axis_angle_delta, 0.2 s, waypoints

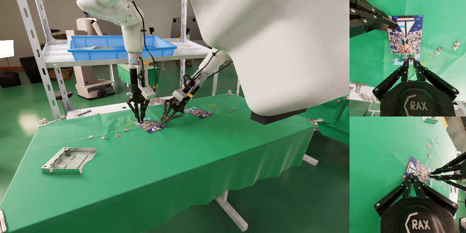R 341 90 15, 3 71 -71, 72 48 50, 0. L 431 160 16, 0 0 -100, -22 97 0, 15. Camera -345 385 381, 81 -43 -40, -47 -88 0

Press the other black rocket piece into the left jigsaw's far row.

right position: 0.0 0.0 0.0
left position: 0.1 0.1 -0.2; rotation: -0.18 -0.85 -0.49 0.1; gripper: 0.0
